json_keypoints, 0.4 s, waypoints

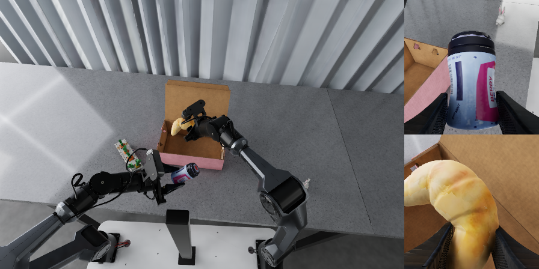R 400 -2 131, 50 40 -77, 67 -74 4, 36. L 175 37 181, 36 -82 -45, -93 -36 -7, 47. Camera -100 -31 834, 56 -1 -83, 3 -100 3
{"right": {"points": [340.1, -49.9, 223.8, 381.0, 18.9, 130.2, 418.1, -22.5, 132.5]}, "left": {"points": [132.2, 135.4, 234.6, 143.9, 25.0, 178.2, 205.8, 49.2, 182.9]}}

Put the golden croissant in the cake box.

{"right": {"points": [344.7, -40.4, 216.5, 388.7, 29.9, 126.2, 421.7, -8.6, 126.5]}, "left": {"points": [138.2, 119.1, 215.9, 145.3, 9.2, 159.2, 203.5, 30.3, 159.2]}}
